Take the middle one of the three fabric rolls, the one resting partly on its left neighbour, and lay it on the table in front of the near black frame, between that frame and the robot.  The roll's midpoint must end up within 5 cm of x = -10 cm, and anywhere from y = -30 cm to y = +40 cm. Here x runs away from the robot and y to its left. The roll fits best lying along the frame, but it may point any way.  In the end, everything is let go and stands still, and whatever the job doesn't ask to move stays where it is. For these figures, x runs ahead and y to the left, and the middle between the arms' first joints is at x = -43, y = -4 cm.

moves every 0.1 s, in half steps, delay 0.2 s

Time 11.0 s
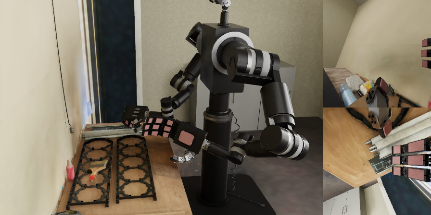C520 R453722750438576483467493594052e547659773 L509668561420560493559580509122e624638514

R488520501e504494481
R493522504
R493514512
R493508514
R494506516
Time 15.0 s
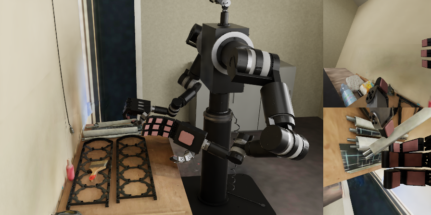C520 R448712755439556443423477560000e564666813 L509668561420560493559580509122e624638514

R640562501516448480500e554468603
R639560511514456478500e547466589
R623552515513466479500e538468571
R595538516511476483500e526474550
R554522512506488491500e516484528
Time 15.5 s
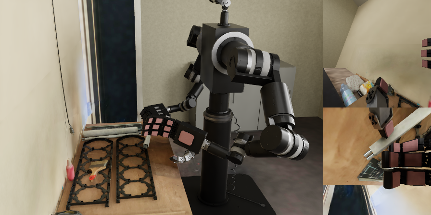C520 R482726753482569430402488513000e578659839 L509668561420560493559580509122e624638514

R521508506e507494510
R504502502
hold
hold
hold
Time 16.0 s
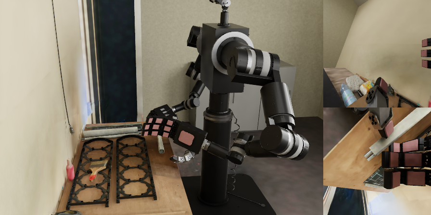C520 R492730755492572431400493505000e582656845 L509668561420560493559580509122e624638514

hold
R500508500507500500500
R500514500513498498500
R501510497508500497500
R500506500e514506486
R502504499500500500540
R502502499501500502540
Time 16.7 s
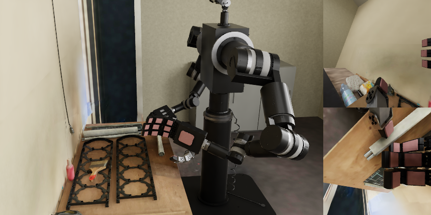C520 R492732755493576436400494504000e583657844 L509668561420560493559580509122e624638514

R500500500500500500521
hold
hold
hold
hold
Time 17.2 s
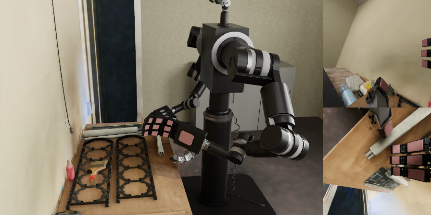C520 R492733755493577436400494504046e584657843 L509668561420560493559580509122e624638514

R500486500
R500470500
R501440509498500501512
R501416516500500500512
R500410529500500500517
